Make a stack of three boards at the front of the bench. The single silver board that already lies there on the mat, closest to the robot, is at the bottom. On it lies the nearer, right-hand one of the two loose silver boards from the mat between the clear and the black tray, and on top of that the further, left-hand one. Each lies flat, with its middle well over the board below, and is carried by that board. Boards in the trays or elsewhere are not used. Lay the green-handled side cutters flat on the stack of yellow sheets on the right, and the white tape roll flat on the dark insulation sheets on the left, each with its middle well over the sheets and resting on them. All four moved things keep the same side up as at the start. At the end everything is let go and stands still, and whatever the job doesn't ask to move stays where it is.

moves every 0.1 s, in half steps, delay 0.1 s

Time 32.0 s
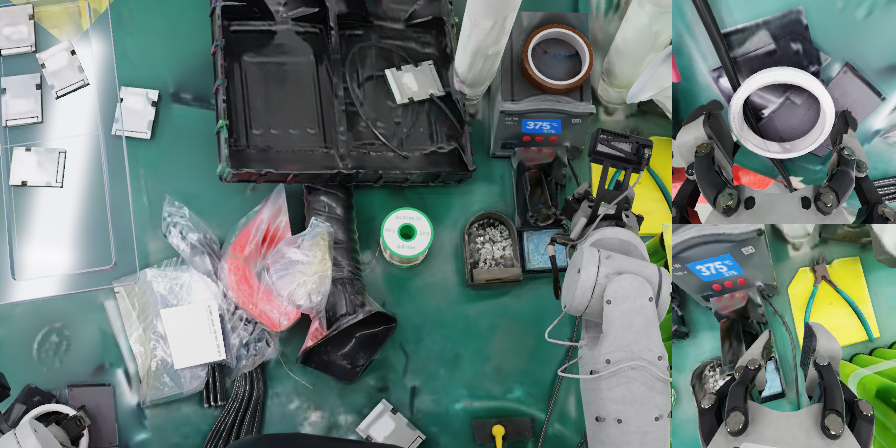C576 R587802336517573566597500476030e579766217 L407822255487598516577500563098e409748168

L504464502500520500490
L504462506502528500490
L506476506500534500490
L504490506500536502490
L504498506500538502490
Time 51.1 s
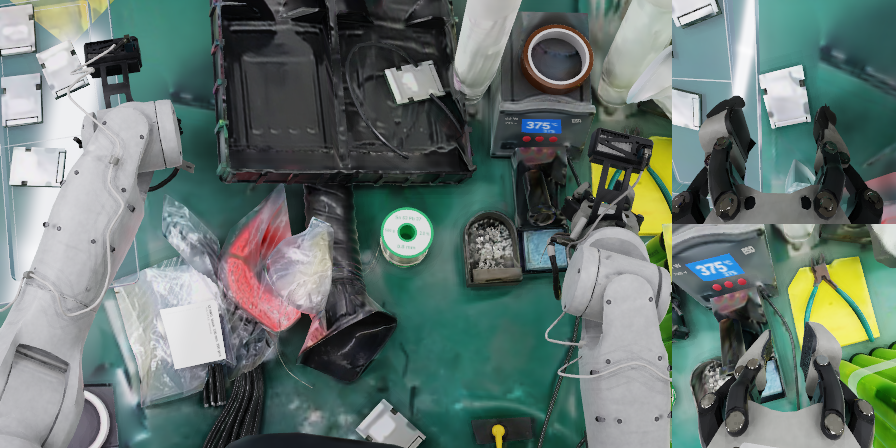C576 R587802336517573566597500476030e579766216 L433813361484592536597507524064e420745263

L515516509497480490500
L521516509495482490500
L514510507497486492500
L510508505500490496500
L508508503500492496500
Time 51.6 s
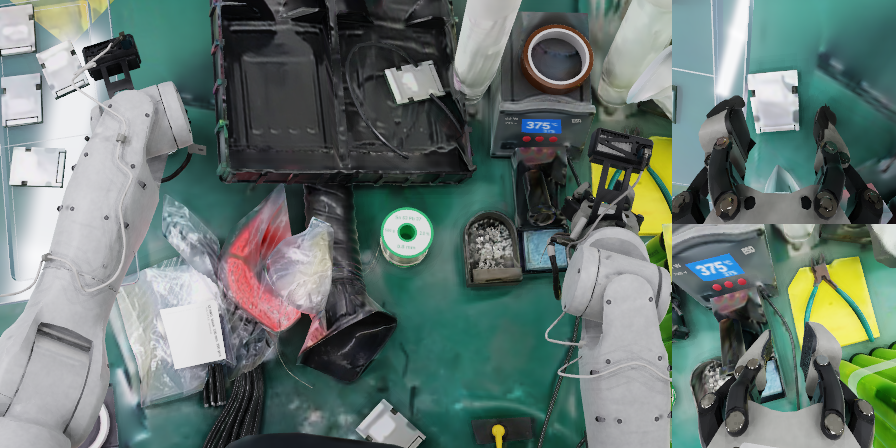C576 R587802336517573566597500476030e579766216 L435817362485593532593503537064e426742267

L510508503498494496500
L506506504
L508506503500496498500
L508508501500494496500
L508504501
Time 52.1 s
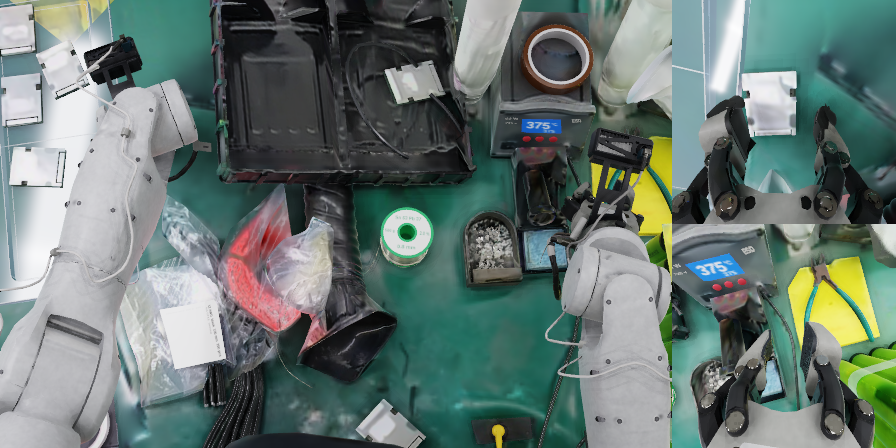C576 R587802336517573566597500476030e579766216 L436820362485594530591501541064e429741268

L504498504
L504496504
L504496504
L504496502
L504496502
hold
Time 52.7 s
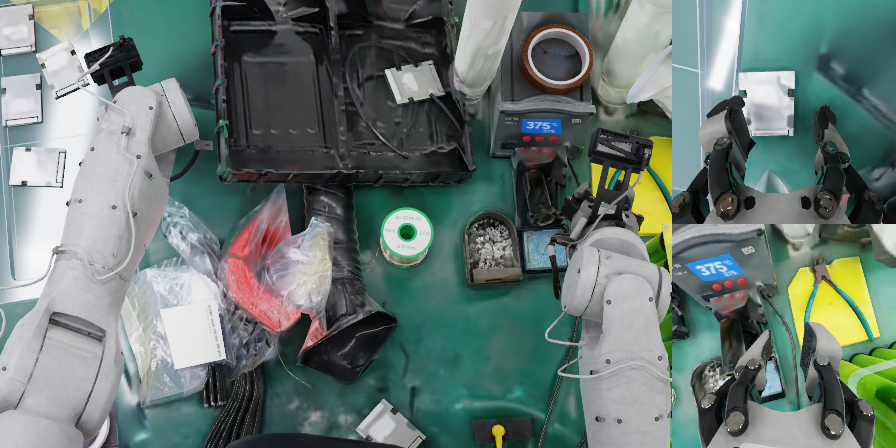C576 R587802336517573566597500476030e579766216 L437819362486594531591501541064e430740269

hold
hold
L498508500
L496514500500498500500
L484510499
L476502498502498502500
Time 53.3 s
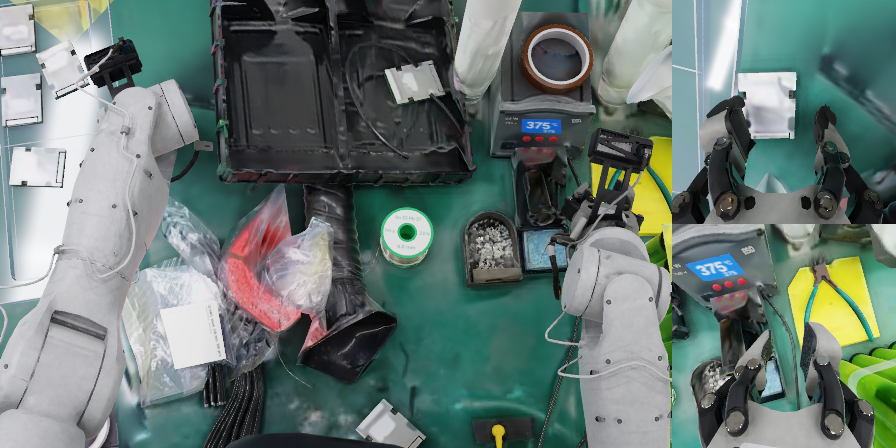C576 R587802336517573566597500476030e579766216 L436821362486594530591500542064e430740269

L476504498
L486512497
L494514500
L498514500
L500508502
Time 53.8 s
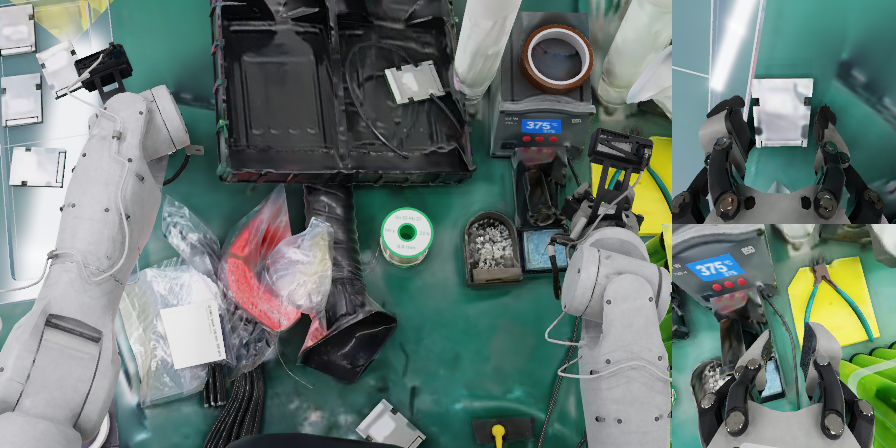C576 R587802336517573566597500476030e579766216 L433824362484594531590501543064e429741268

L500504502
L500504500500500500460
L500504498500500500460
L498504496498500500460
L498504496498500500460
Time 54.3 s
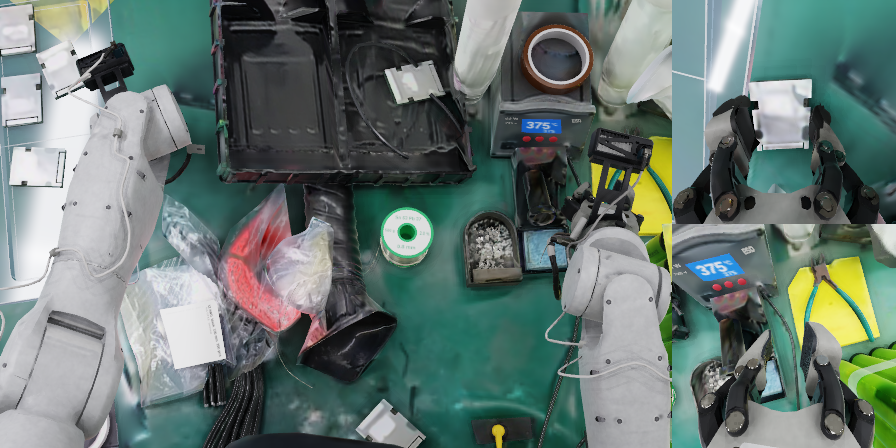C576 R587802336517573566597500476030e579766216 L433824362485594531590500543054e430740269

L498504496498500500460
L502490494
L507476491
L506464494
L504456496
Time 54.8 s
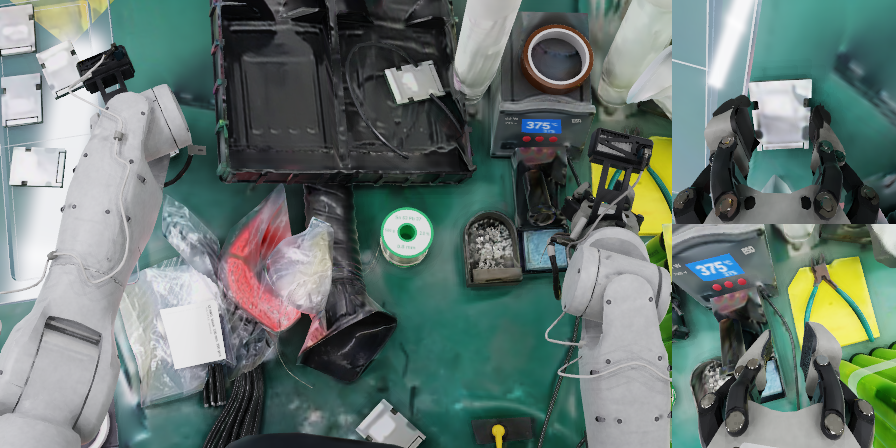C576 R587802336517573566597500476030e579766216 L434820360485594529590501543054e428742267

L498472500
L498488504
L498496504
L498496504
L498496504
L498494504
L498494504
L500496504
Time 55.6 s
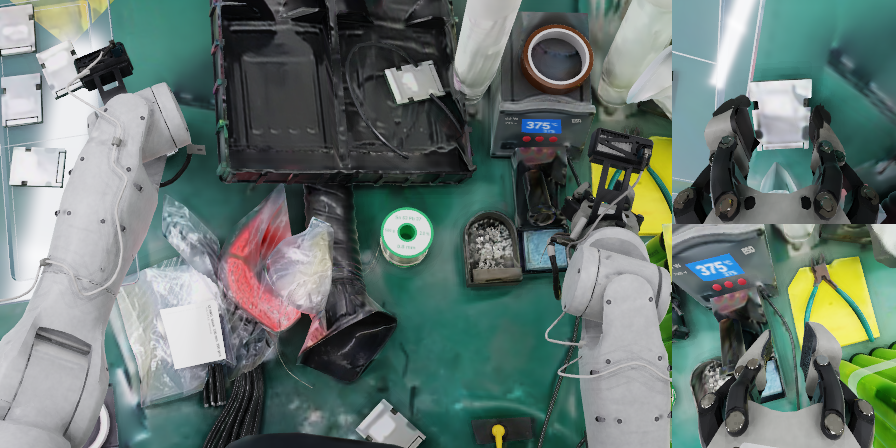C576 R587802336517573566597500476030e579766216 L434817360485594530590501543054e425744266

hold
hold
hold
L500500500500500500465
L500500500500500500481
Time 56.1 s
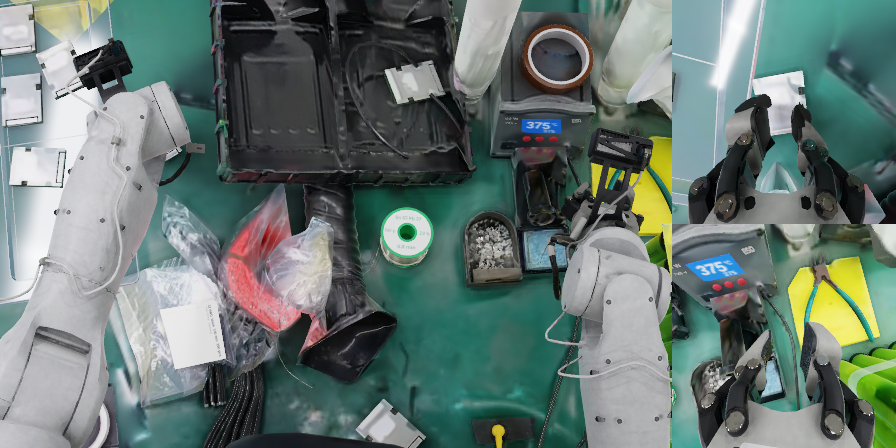C576 R587802336517573566597500476030e579766216 L434817360485594530590501543006e425743266

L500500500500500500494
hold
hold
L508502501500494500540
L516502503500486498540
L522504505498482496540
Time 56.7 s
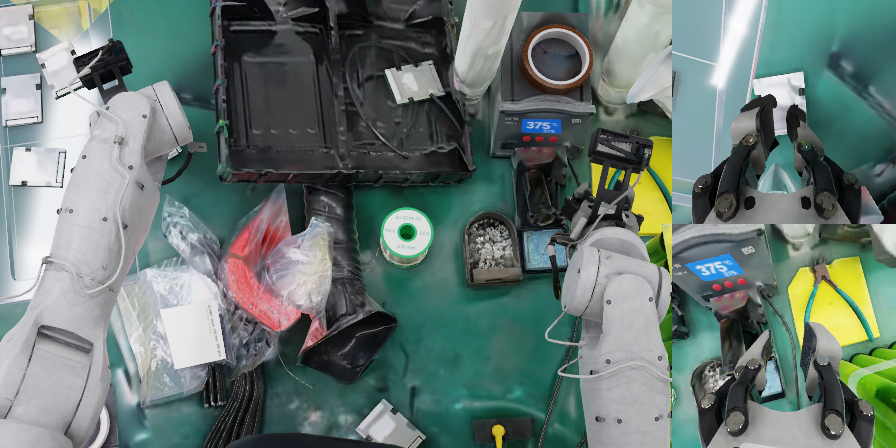C576 R587802336517573566597500476030e579766216 L435817360483594530588501547029e427742267

L520506505498480496539
L514510503498488498526
L508514499498496498513
L498516498
L496514496
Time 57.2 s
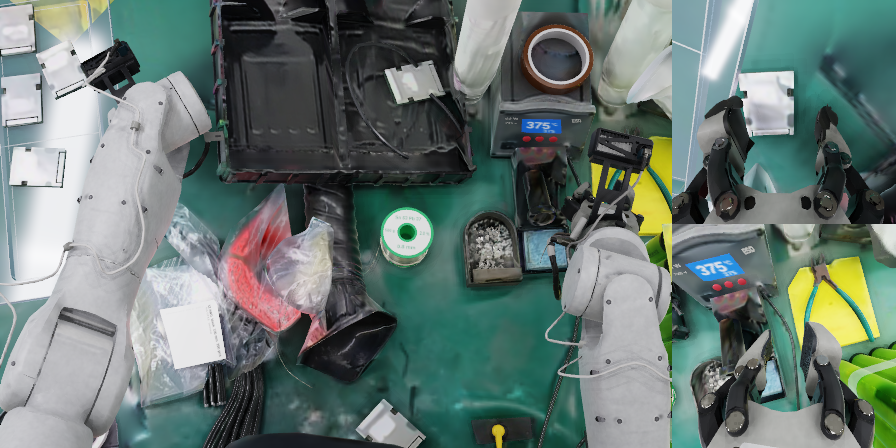C576 R587802336517573566597500476030e579766216 L437820361482594527584501554067e433739270

L488510495
L482506495
L482506493
L490510495e501510492
L496514496
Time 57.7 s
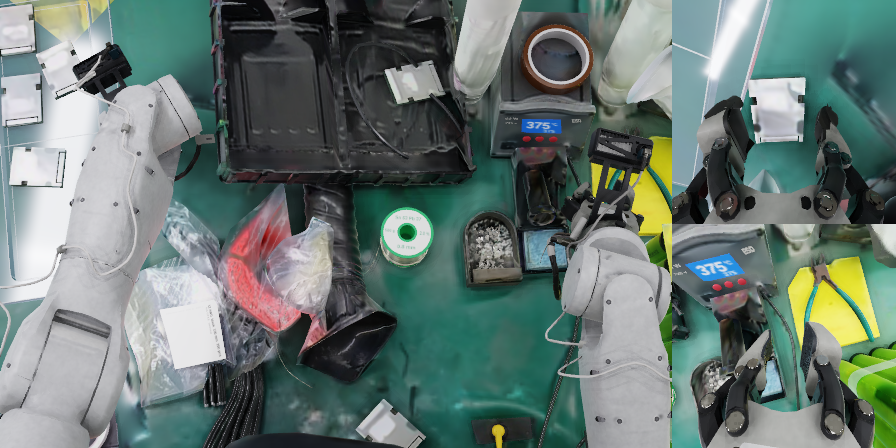C576 R587802336517573566597500476030e579766216 L433821361481594528584501554067e432739269

L504520494
L502516496
L504508498
L504506498
L502506500
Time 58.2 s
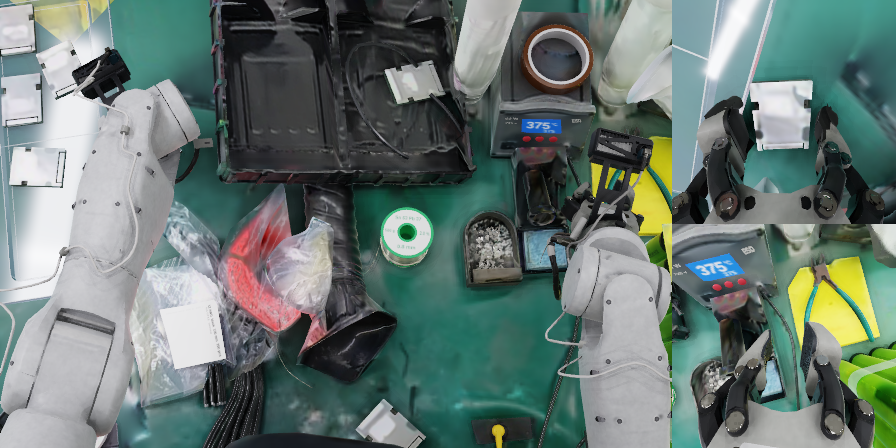C576 R587802336517573566597500476030e579766216 L434824360482594527584501554067e433739270

L502504500500500498495
L504504496500500498495
L502504496500500498492
L500504496500500500492
L498504496498500500492
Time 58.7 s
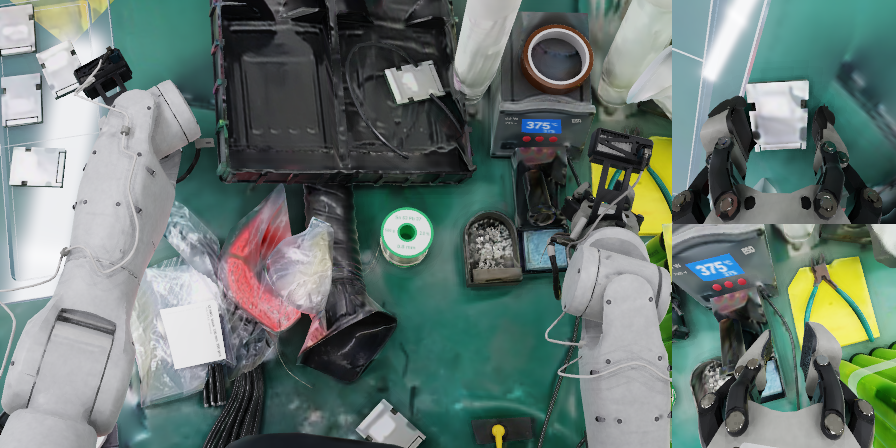C576 R587802336517573566597500476030e579766216 L434824361482594528584500554058e434739270

L500504494498500500492
L500504496498500500492
L502504496500500500492
L500504496500500500495
L500506496498500500495
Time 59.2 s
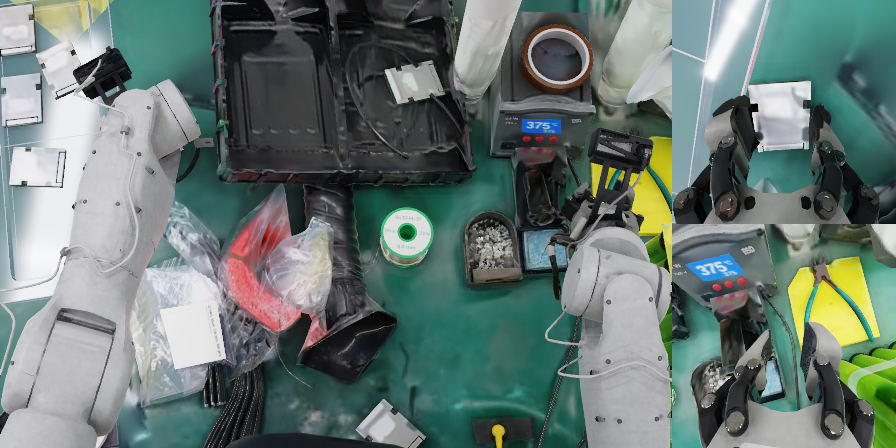C576 R587802336517573566597500476030e579766216 L434824361482594528584500554054e434739270

L500502496498500500506
L500500496
L502498494
L502496494
L500496496
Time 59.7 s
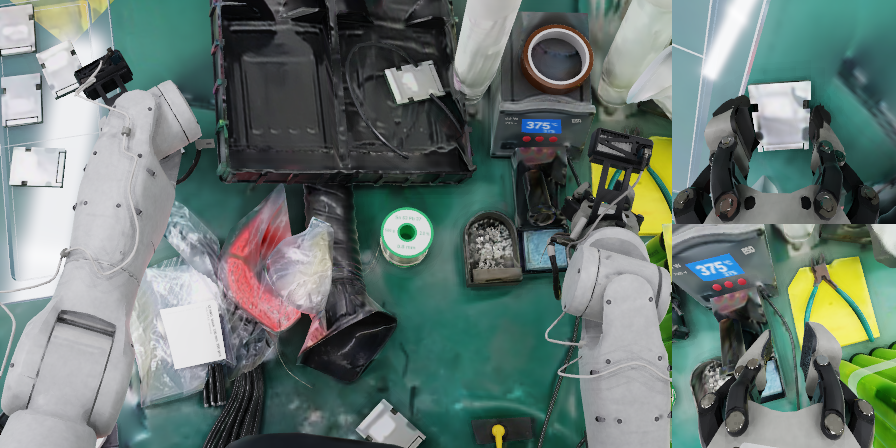C576 R587802336517573566597500476030e579766216 L435824360482595527584500554054e433740269

L498496500
L496496502
L496496504
L496496504
L496496504
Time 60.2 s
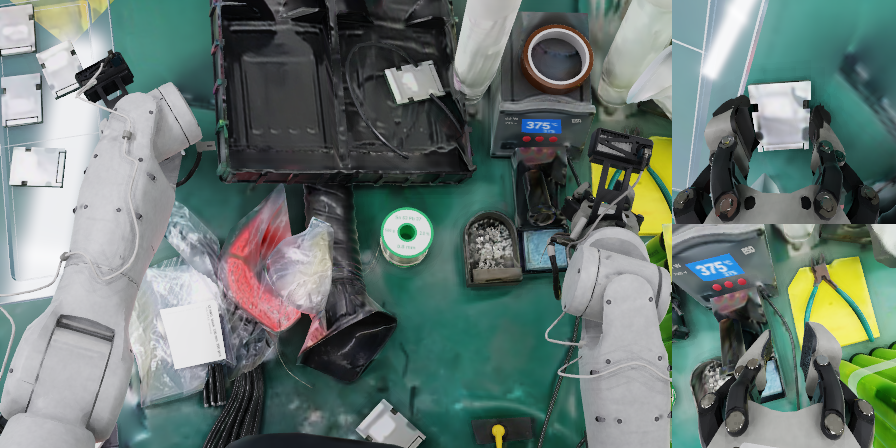C576 R587802336517573566597500476030e579766216 L435824359482595527584500554054e433741268

L498496504
L498496502
L498498502
L500500502
hold
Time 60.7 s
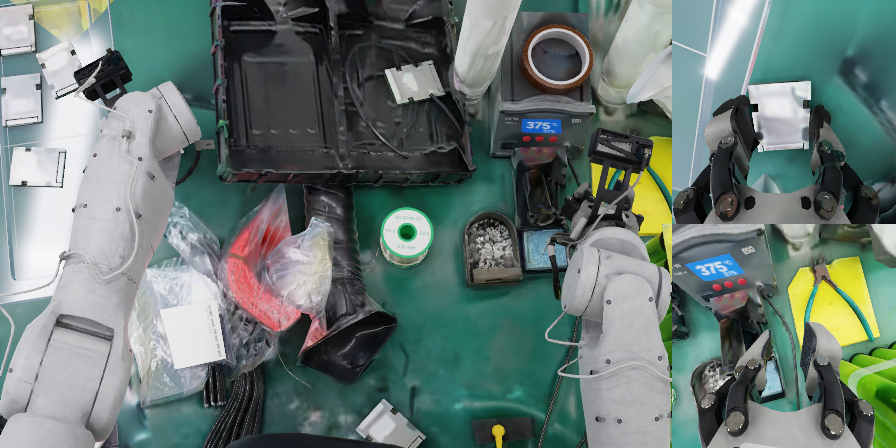C576 R587802336517573566597500476030e579766216 L434824360482594527584501554054e433741268

L504498502
L504498500
L504498500
hold
L500504498
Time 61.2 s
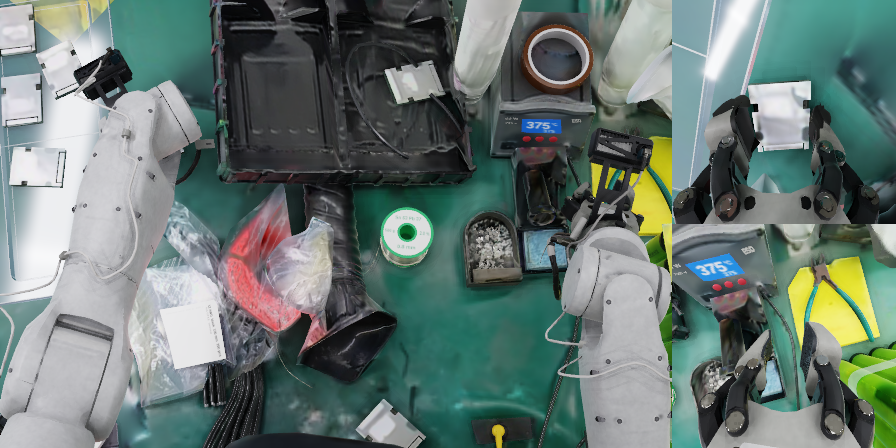C576 R587802336517573566597500476030e579766216 L434823360482594528584500554054e433741268

hold
hold
hold
hold
L506486496
L511476487
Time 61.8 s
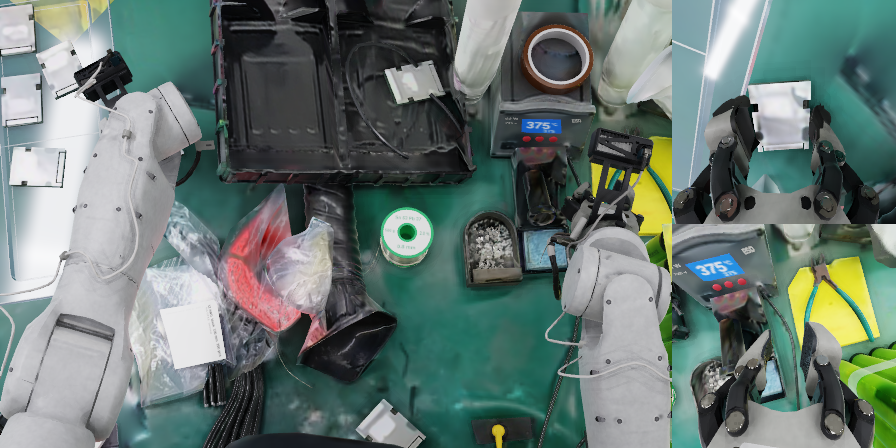C576 R587802336517573566597500476030e579766216 L435822359483595527584500554054e432742267

L509476481
L507480478
L501488486
L498498494
L494504496
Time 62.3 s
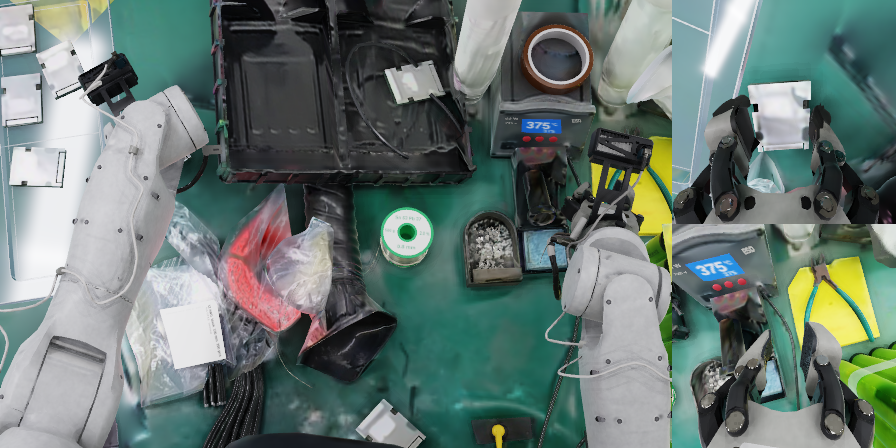C576 R587802336517573566597500476030e579766216 L438818356483595528584500554054e429746264

L494504496
L494504498
L494504498
L496502498
hold
hold
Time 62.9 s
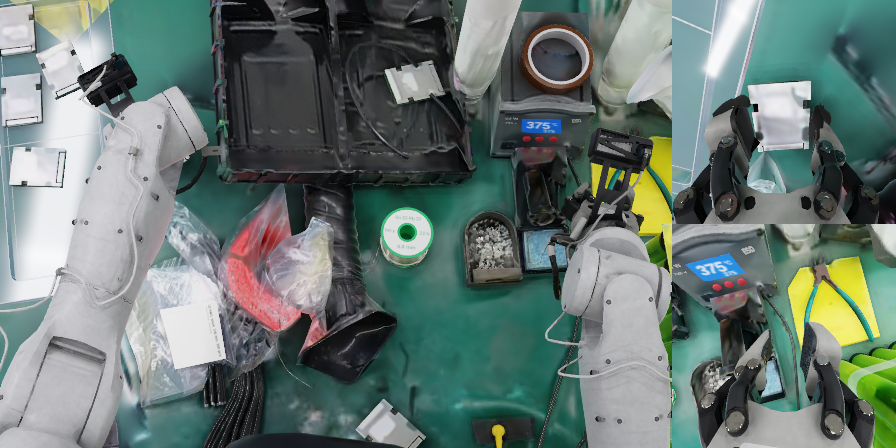C576 R587802336517573566597500476030e579766216 L437818356482594527584500554054e428746263

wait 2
L498484496
L495468492
L497448486498510500500
L502438476494518500500
L506440466492524501500
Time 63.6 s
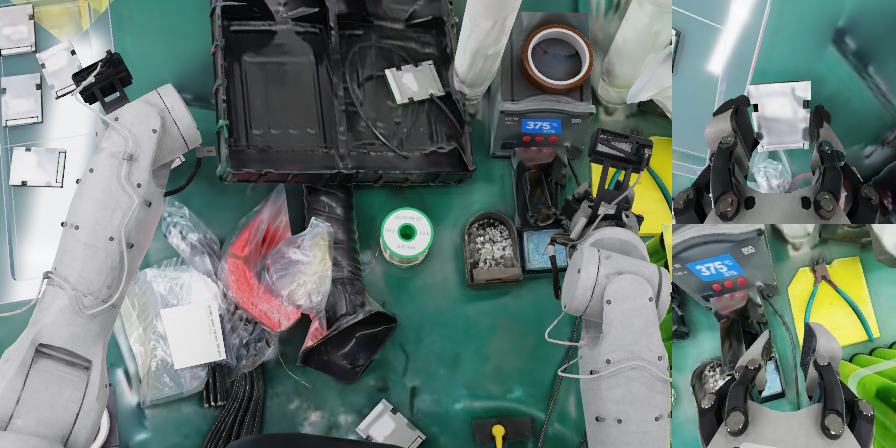C576 R587802336517573566597500476030e579766216 L437809352484595525587502549054e421746262

L511446457492530501500e441498488
L515458447492536501500e406468496
L518466443492540501500
L510472441494540506500
L522476438496540502500
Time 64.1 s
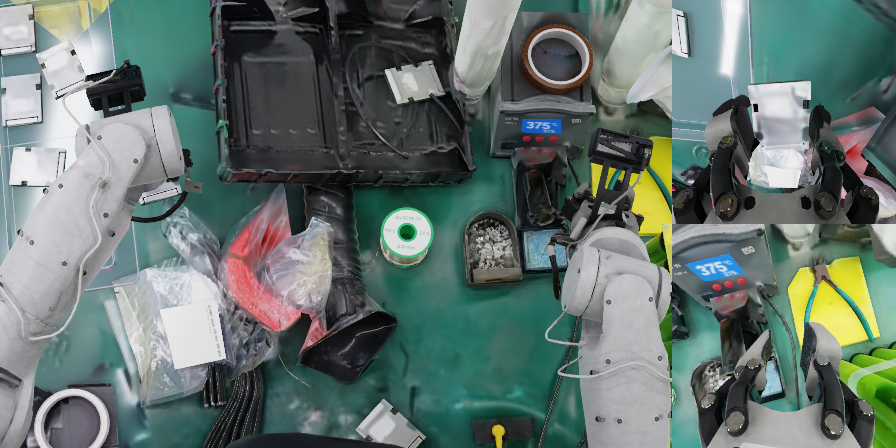C576 R587802336517573566597500476030e579766216 L441800338492597521598504520054e403742260

L524482436498538500500
L526488436500536500500
L528496432502532500500e452482477
L529500430504530498500e452480477
L524500434508526499500
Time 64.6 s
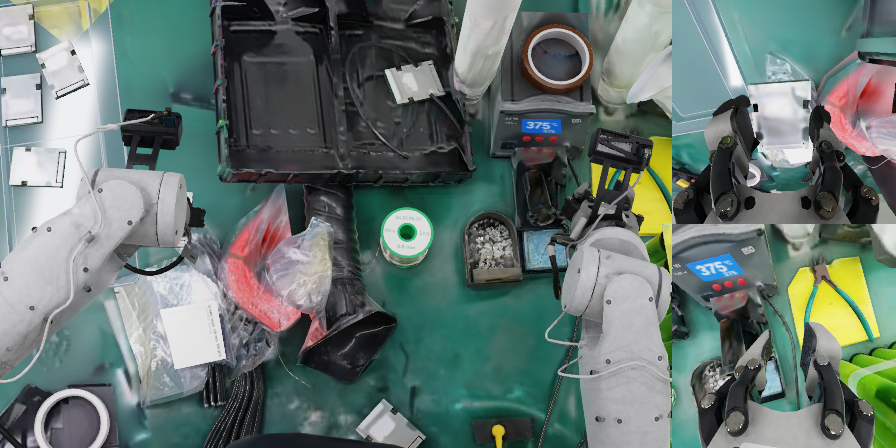C576 R587802336517573566597500476030e579766216 L447797322499597523599504490055e391737254

L530502432508524499500
L531508430508522497500
L534508432510520497500
L534508432508518497500e476494478
L536508431508516495500e481494481
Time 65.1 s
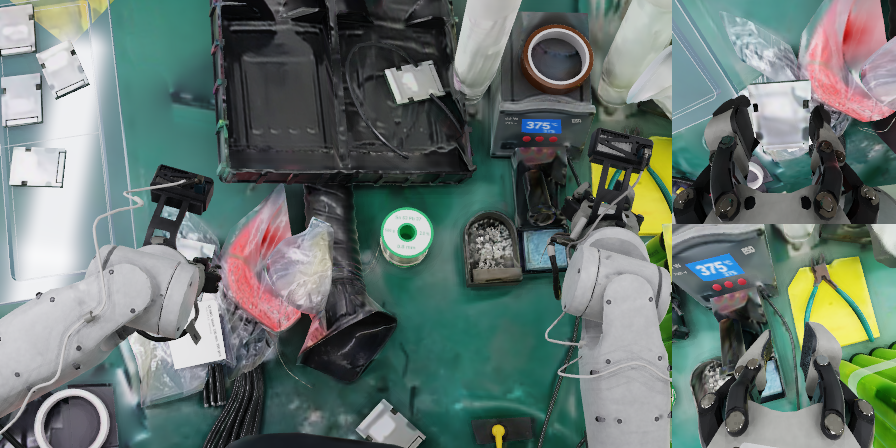C576 R587802336517573566597500476030e579766216 L455798306505595531596504473055e384737247

L536508435506516496500
L538508433504516496500
L540506435502518496500
L542504437500518496500
L544502439500518494500
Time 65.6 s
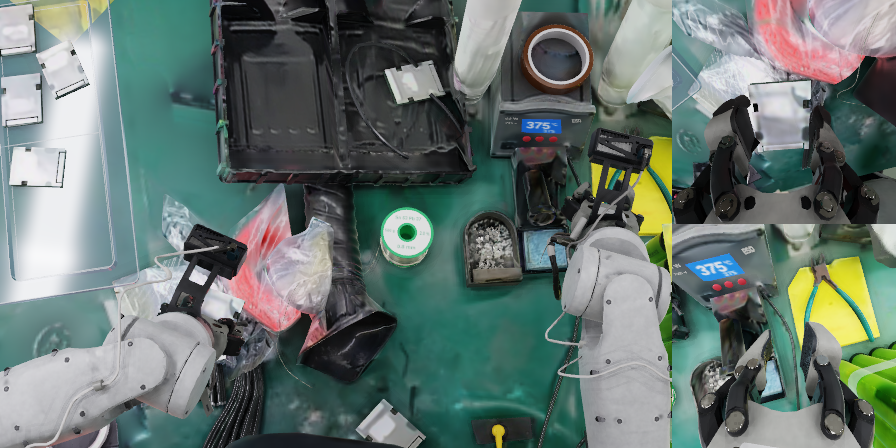C576 R587802336517573566597500476030e579766216 L464800290512594533591502460055e382738243

L548502439497518492500
L550502439495518492500
L552502442495518492500e515526487
L554502442495520492500e519530489
L556502442493518492500
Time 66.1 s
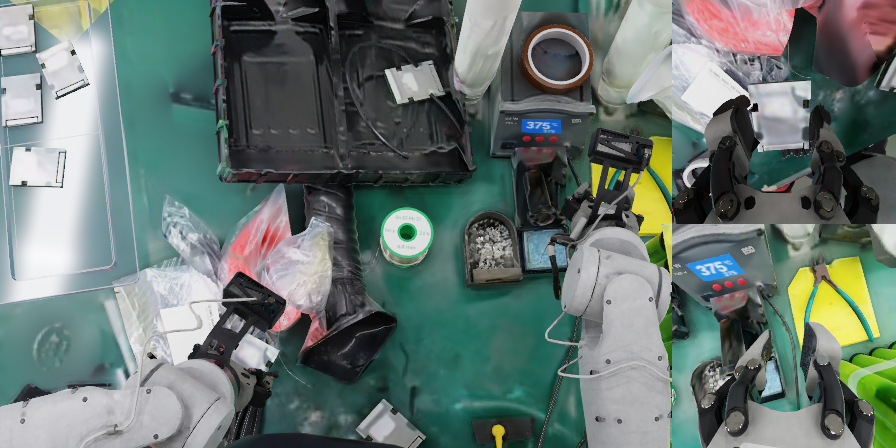C576 R587802336517573566597500476030e579766216 L475801276523593528584496446055e385742241

L557502446493518492500
L559504448493518492500
L561508454496516494500
L563512458496516498500
L566514466498514500500
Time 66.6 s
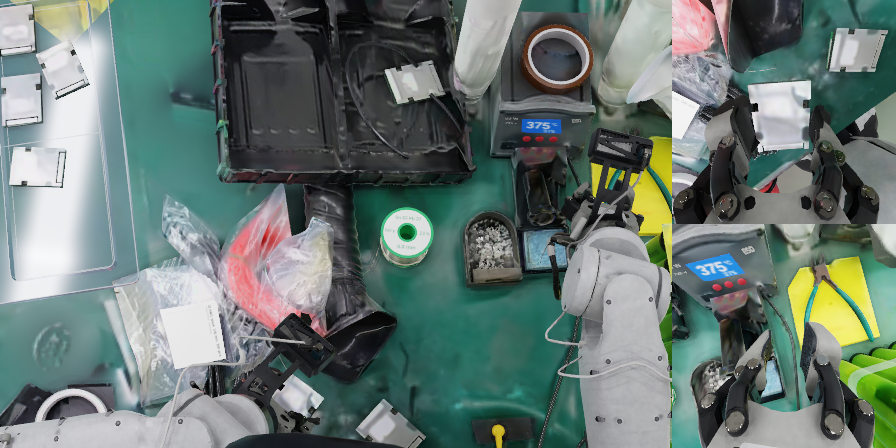C576 R587802336517573566597500476030e579766216 L489802263530593519575489435055e393748243

L569516475502512502500
L567524482504508504500
L567528486504506506500
L565532490505504508500
L562530496505504508500
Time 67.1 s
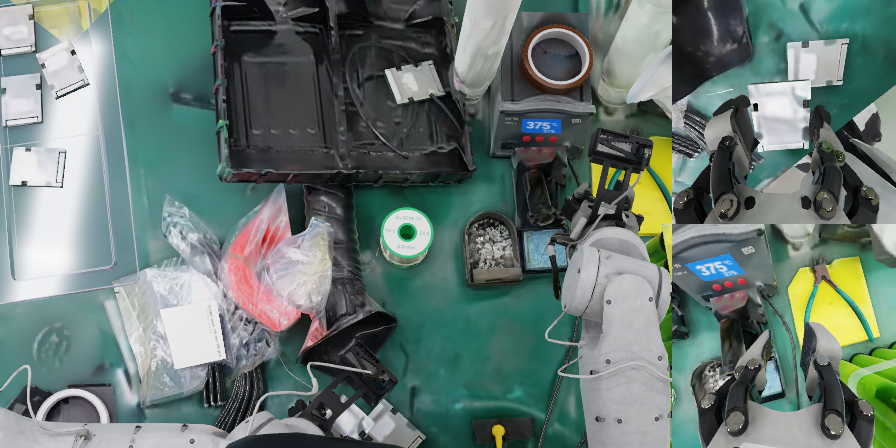C576 R587802336517573566597500476030e579766216 L505809259527594521571495430055e408754247

L540520499502502506500
L532518502e538516491
L530520502502500504500e535516488
L530520498
L526514498502500502500
